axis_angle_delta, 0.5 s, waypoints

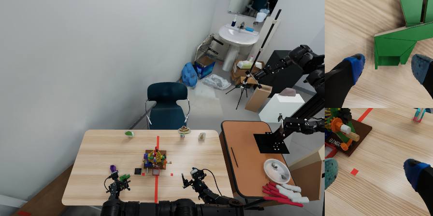R 253 -225 195, 81 41 -43, 45 -89 0, 75. L 206 246 21, 23 11 -97, 42 -91 -1, 56. Camera -68 -62 1273, 62 0 -78, -1 -100 -1

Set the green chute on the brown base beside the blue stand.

right position: 0.0 0.0 0.0; rotation: -0.30 0.01 -0.95 0.1; gripper: 7.5
left position: 0.3 -0.3 -0.6; rotation: -0.74 -0.24 0.63 0.3; gripper: 0.0
